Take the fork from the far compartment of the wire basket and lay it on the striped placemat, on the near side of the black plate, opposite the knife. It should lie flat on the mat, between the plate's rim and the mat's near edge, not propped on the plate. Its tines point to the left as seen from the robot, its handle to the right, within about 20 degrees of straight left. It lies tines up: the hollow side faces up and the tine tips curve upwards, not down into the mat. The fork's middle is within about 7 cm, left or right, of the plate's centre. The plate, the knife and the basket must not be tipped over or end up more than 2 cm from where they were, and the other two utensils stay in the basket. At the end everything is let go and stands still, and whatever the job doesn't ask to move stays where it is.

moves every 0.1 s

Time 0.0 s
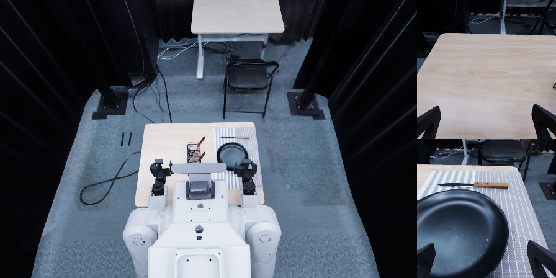C561 R553840402496538592600499505090e555825243 L429836399495537593600500506089e444826241

R496491501498493496460
R492482502496486492460
R492474504496483489472
R492471507497483488492
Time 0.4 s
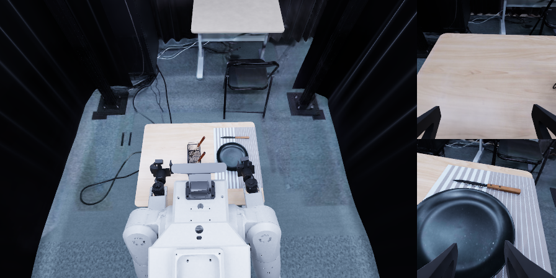C561 R550834402484544588597489523046e568825247 L429836399495537593600500506089e444826241

R489475507497483488500
R486476506496483489500
R486477507496483489500
R486476508496484488500
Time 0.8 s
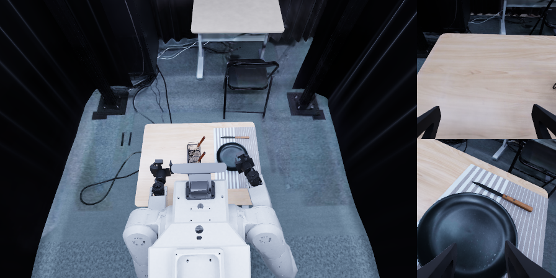C561 R544827404472552580587478545047e588823259 L429836399495537593600500506089e444826241

R485477509496483488500
R484477509496483488500
R485478510496484487500
R483478510496484487500
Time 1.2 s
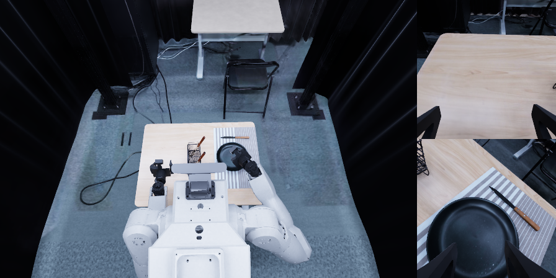C561 R537820407463562569570470564047e605820278 L429836399495537593600500506089e444826241

R482477512496484487500
R482478513495484486500e474517550
R480479513494484485500e455526551
R472480513492483486500e457522560
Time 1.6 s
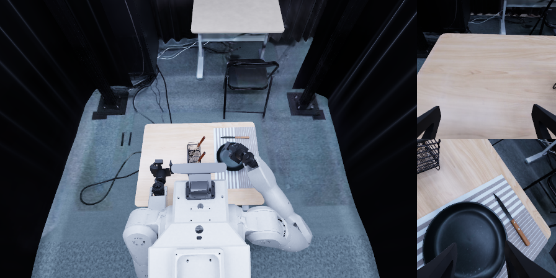C561 R532814409461570560551462577047e607819294 L429836399495537593600500506089e444826241

R466481512490481485500e472508574
R468475518491481483500e488493585
R470474520492481481500e499480592
R468476520491480480500e504470598
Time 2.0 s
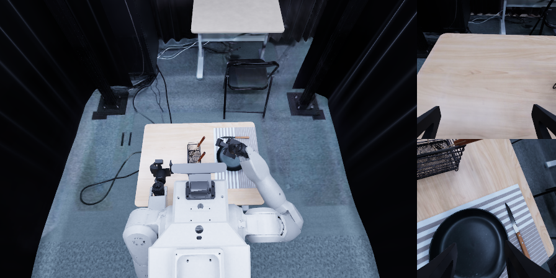C561 R522810412462579548533463587047e600820311 L429836399495537593600500506089e444826241

R464478519490478478500e505461603
R464478521490478476500e504452609
R462478523489477473500e500444614
R459479525488475471500e501429621
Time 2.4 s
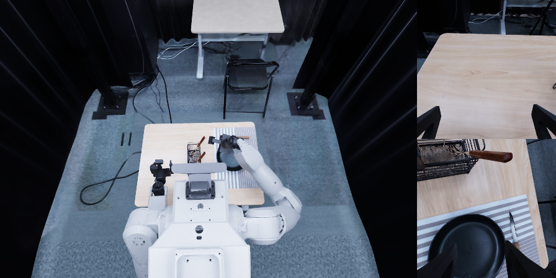C561 R514808414465586538516466593047e600814328 L429836399495537593600500506089e444826241

R457480526487474469500e504409630
R455481528486473466500e503390637
R454482530485472463500e497373643
R452484533484471459500e488358647
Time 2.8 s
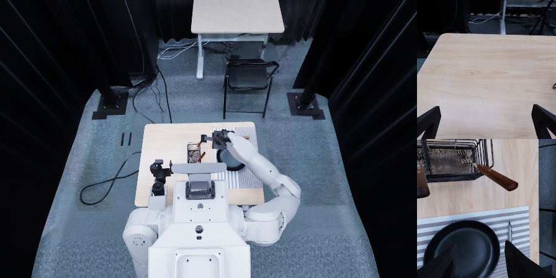C561 R507807416469590531503468595047e600807341 L429836399495537593600500506089e444826241

R452487533484471457500e480347647
R455489535484471456500e472340643
R459491536484472455500e466340636
R468491535486476457500e469344624
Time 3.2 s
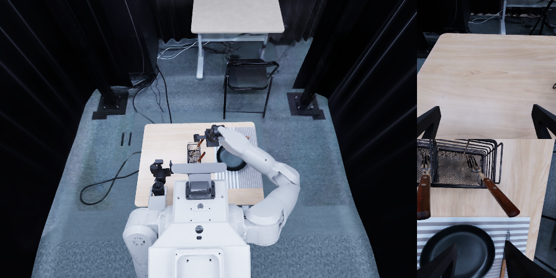C561 R498807418476595522486474596047e598796357 L429836399495537593600500506089e444826241

R472492535487477458500e464346616
R478493535488479458500e462350607
R484494535489482460500e462354598
R488494535491484462500e461359589
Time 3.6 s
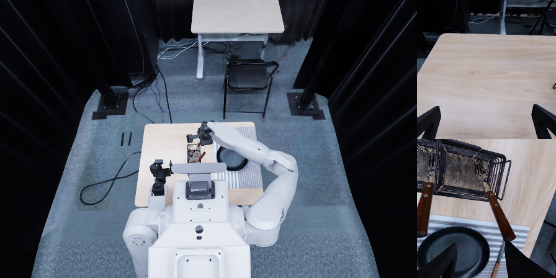C561 R490807419485598515473482594047e593784369 L429836399495537593600500506089e444826241

R492494535492485463500e461365580
R496494534493487465500e460371572
R498494534494489468500e460378564
R502493532495491472500e464387554
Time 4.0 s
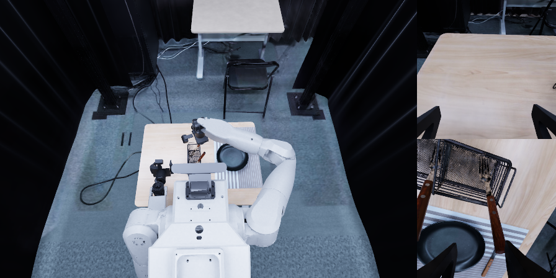C561 R486808421498600510462490592047e588770380 L429836399495537593600500506089e444826241

R505492529497493476500e470402544
R508491527498496480500e475417535
R508490524499497484500e480433526
R508490520500499488500e485450518
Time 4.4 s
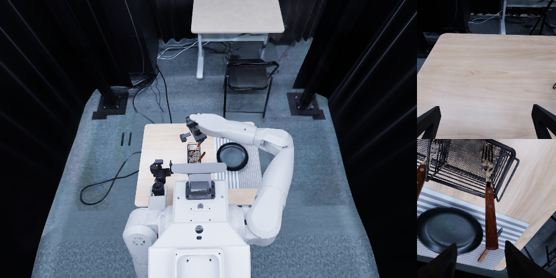C561 R487809425513599507457499590047e583755387 L429836399495537593600500506089e444826241

R505490514501500493500e490467511
R500491508
R498496501
R499502496
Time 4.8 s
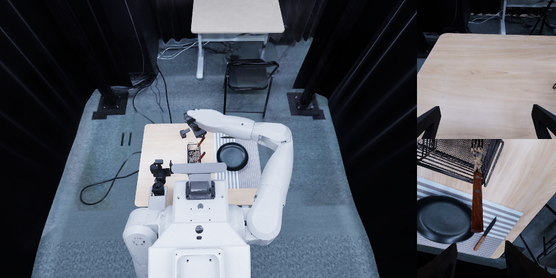C561 R487805430516598510457498590047e581747390 L429836399495537593600500506089e444826241

R500503496
R500503496
R500502497
R500501498
hold
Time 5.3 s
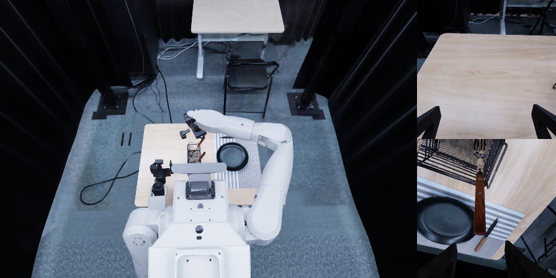C561 R487806429517598509457499590047e581748389 L429836399495537593600500506089e444826241

hold
R500512499500499500500
R500523499500498500500
R500520498
R502519498499498499500e500502500
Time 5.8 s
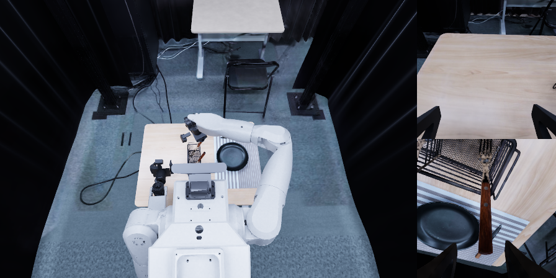C561 R488813427517598507455501589047e581751389 L429836399495537593600500506089e444826241

R502516502e500500500
R502512504501498500500
R501507504
R501507502
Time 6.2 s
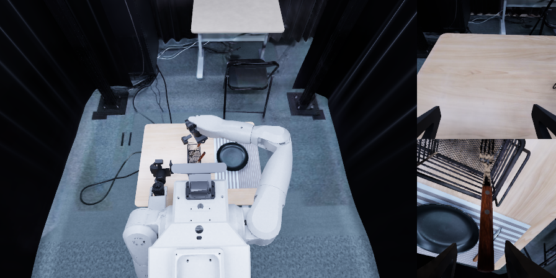C561 R488818427517598508454501589047e581752388 L429836399495537593600500506089e444826241

R501508502
R501508503
R501507503
R501507503
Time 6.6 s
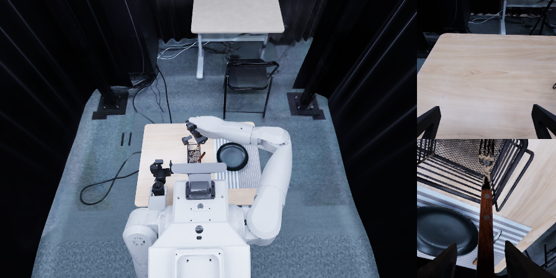C561 R489821427516598508454501589047e581753388 L429836399495537593600500506089e444826241

R501507503
R502507502
R502505502
R501502502
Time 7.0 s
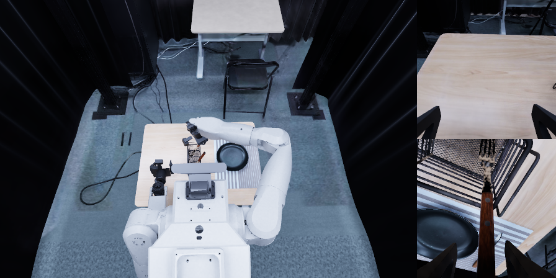C561 R489823427516598508454501589047e581755388 L429836399495537593600500506089e444826241

R500500502
R500499503
R500499503
R500499502
hold
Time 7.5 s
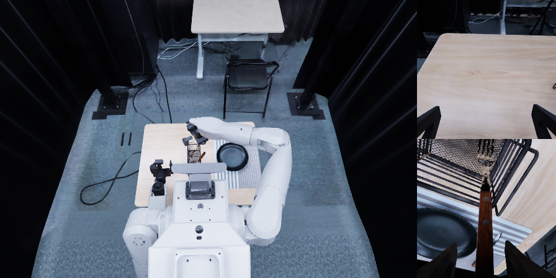C561 R489823428517598508454500589047e581755388 L429836399495537593600500506089e444826241

hold
hold
R500500500500499500460
R500500500500499500460
R500500500500500500468
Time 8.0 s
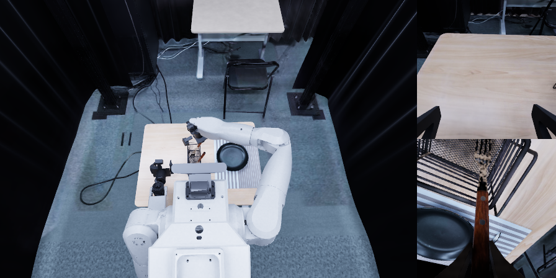C561 R489823428516598509453500588016e581755388 L429836399495537593600500506089e444826241

R500500500500500500485
R500500500500500500485
R500500500500500500485
R505486502
R510471504
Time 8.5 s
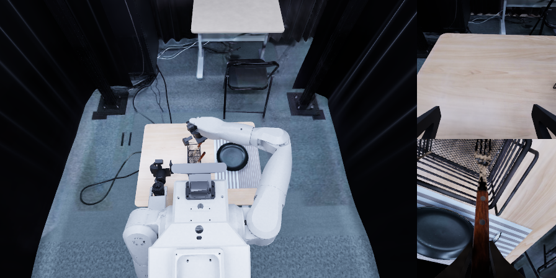C561 R490822428517598508453501588016e582754387 L429836399495537593600500506089e444826241

R517455510498500505490
R523445515496501511490
R531449518494502514490
R535459517492502515490e540485484
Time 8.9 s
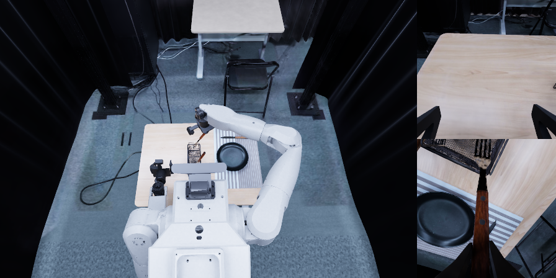C561 R496801432501600501452500587016e593747385 L429836399495537593600500506089e444826241

R536466509491501517490e542487480
R538467505492501517490
R539472497494502515490
R537483489495503513490
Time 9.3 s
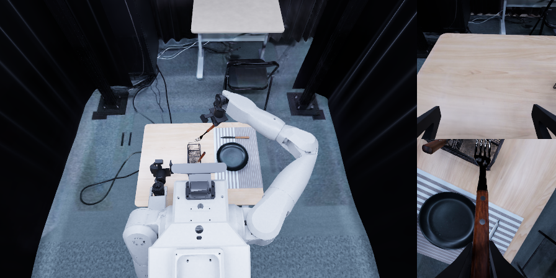C561 R508788435481598491453499588016e607745378 L429836399495537593600500506089e444826241

R531493482494502511490
R530501478493503510490e535500470
R530502477494504511490e537500467
R531499476495504511490
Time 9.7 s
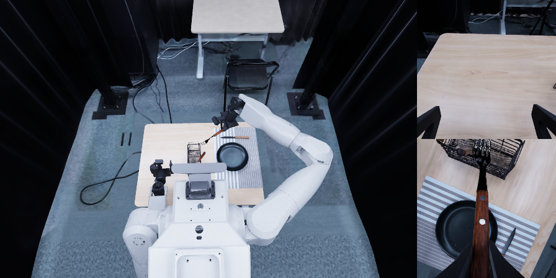C561 R520788426464592482456500590016e622747366 L429836399495537593600500506089e444826241

R530502476496505511490
R530511475496506510490
R529516472495506510490
R518512480496503506490
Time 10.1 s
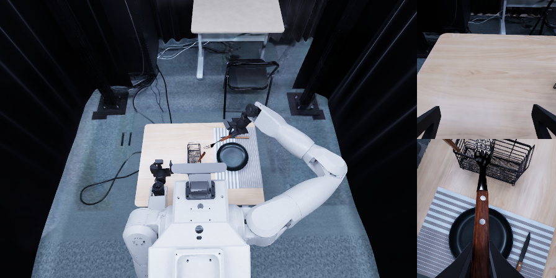C561 R531791416451585480463500593016e634749351 L429836399495537593600500506089e444826241

R517512482498503506490
R515512480499504508490
R520516473497505510490
R520517480496504505490
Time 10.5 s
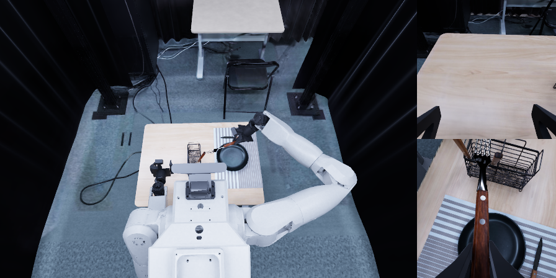C561 R535794409442579481466498594016e641750341 L429836399495537593600500506089e444826241

R517518484497505504490
R514518483498505506490
R515522476498505508490
R515518481498504505490
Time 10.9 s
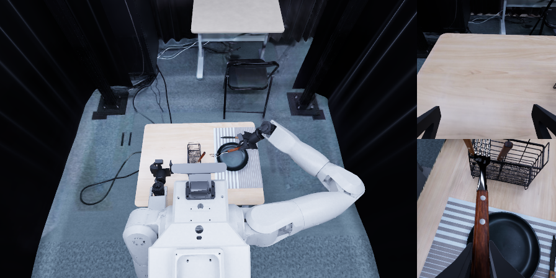C561 R542802402434573483473498596016e647750329 L429836399495537593600500506089e444826241

R515521483498505504490
R513522483498505505490
R514526479498506506490
R510520483498503504490
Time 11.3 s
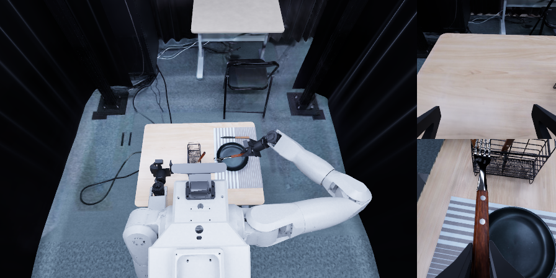C561 R547811397428568486480499598016e650749320 L429836399495537593600500506089e444826241

R511522484498504502490
R510524485499505503490
R511528482499505504490
R508522483498503502490
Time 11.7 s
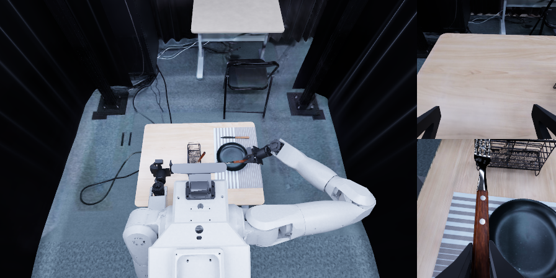C561 R551821391425566490486499599016e652749314 L429836399495537593600500506089e444826241

R509523486499503500490
R507525489501504501490
R509531485500505501490
R507525485498503500490
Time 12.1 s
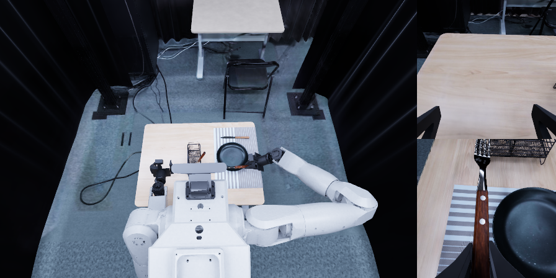C561 R553830386424565494491499600016e653749310 L429836399495537593600500506089e444826241

R507525487498502499490
R506527492500503500490
R507533490500504500490
R505526488
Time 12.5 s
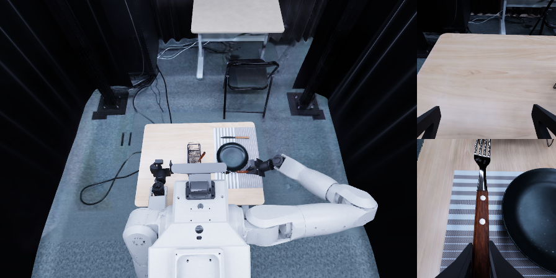C561 R557841383424565497495499600016e653750309 L429836399495537593600500506089e444826241

R503525490e498511497
R502524496e497514499
R501528496501501501490e496515500
R501532487
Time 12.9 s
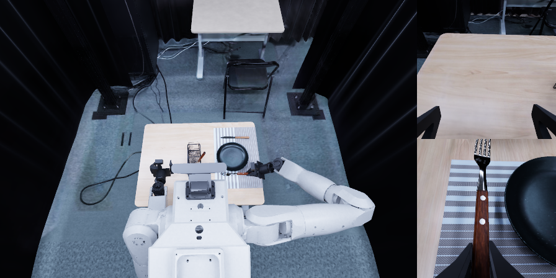C561 R558848382424565499496498600016e652753308 L429836399495537593600500506089e444826241

R501528487
R500515497
R499508504
R498508501
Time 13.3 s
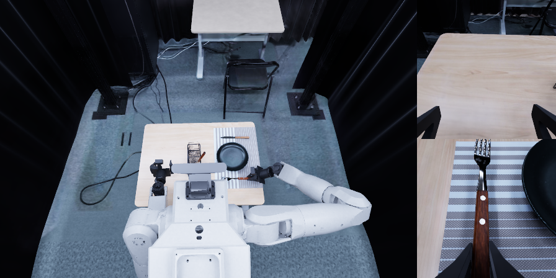C561 R559855379425566497496500600016e652756309 L429836399495537593600500506089e444826241

R499508500
R499508499
R500508500
R499508500
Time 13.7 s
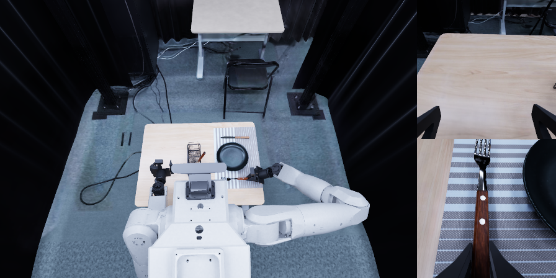C561 R559858380424565498496499600016e651757310 L429836399495537593600500506089e444826241

R499506499
R499503499
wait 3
R499503500
R499506500
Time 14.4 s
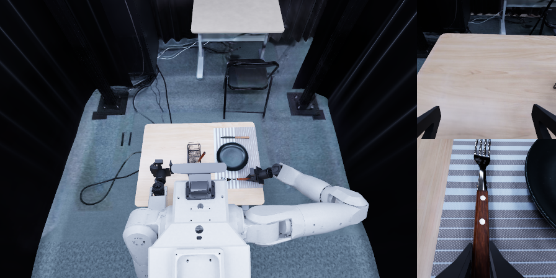C561 R559859380424565498496499600016e651758310 L429836399495537593600500506089e444826241

R499506499
R499507499
R500507499
R500506500
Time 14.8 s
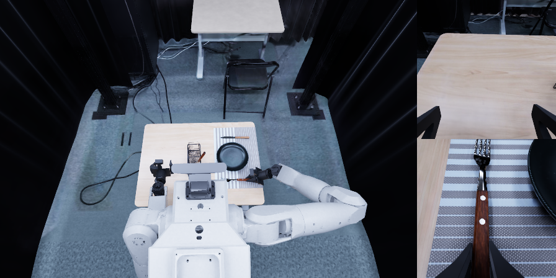C561 R559862380424565498496499600016e650760311 L429836399495537593600500506089e444826241

R499506499
R499507500
R499506500
R500500500
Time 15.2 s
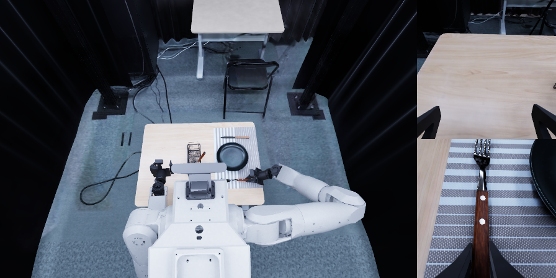C561 R558863380423564497495499600016e650761311 L429836399495537593600500506089e444826241

hold
R500500500
hold
R502500500500500500524
R501500500500500500524
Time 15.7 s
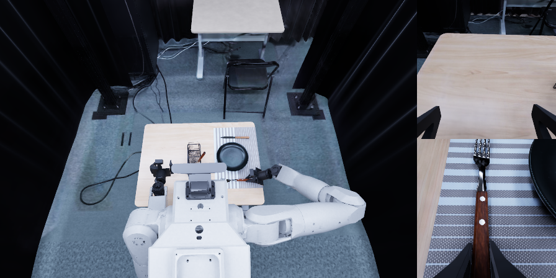C561 R558863380424565498496498600027e650761311 L429836399495537593600500506089e444826241

R500500499500500500520
hold
hold
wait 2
R503485499
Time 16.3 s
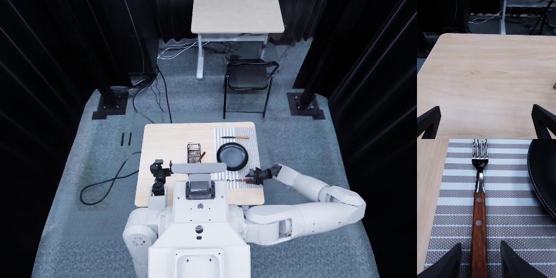C561 R558862380424565498496499600038e650760310 L429836399495537593600500506089e444826241

R505470499
R511456501
R518449507
R523447508
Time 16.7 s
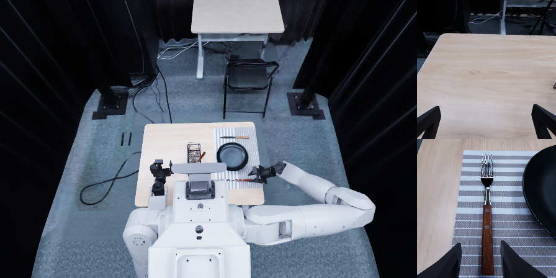C561 R562848378424565496495500600038e653751306 L429836399495537593600500506089e444826241

R524450505
R516470503
R507487504
R500497503
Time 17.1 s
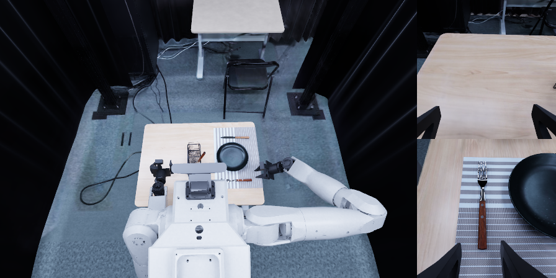C561 R569837380425566498496498600038e655743301 L429836399495537593600500506089e444826241

R497499502
R498499502
R498499502
R499499501
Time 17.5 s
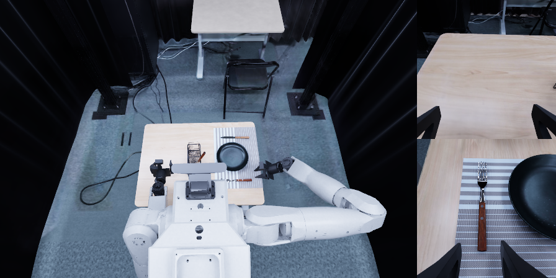C561 R568837380424565498496499600038e655744301 L429836399495537593600500506089e444826241

hold
hold
hold
hold
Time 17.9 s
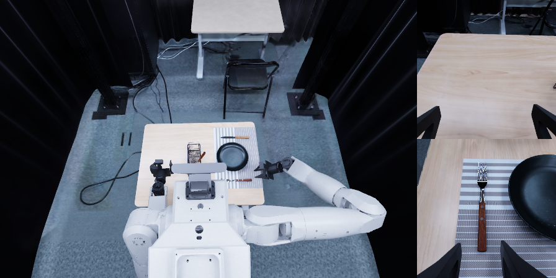C561 R568837380424565498496499600038e655744301 L429836399495537593600500506089e444826241

hold
hold
hold
hold
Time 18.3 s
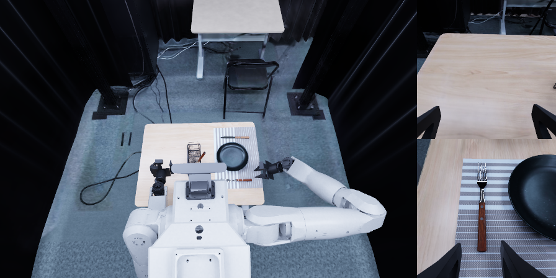C561 R568837380424565498496499600038e655744301 L429836399495537593600500506089e444826241

hold
hold
hold
hold
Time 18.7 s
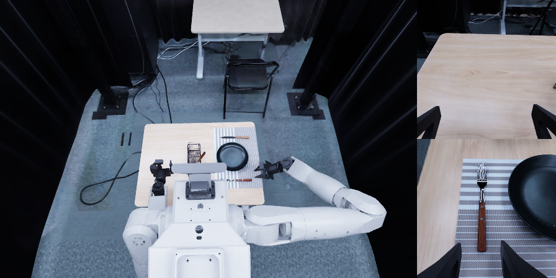C561 R568837380424565498496499600038e655744301 L429836399495537593600500506089e444826241

done
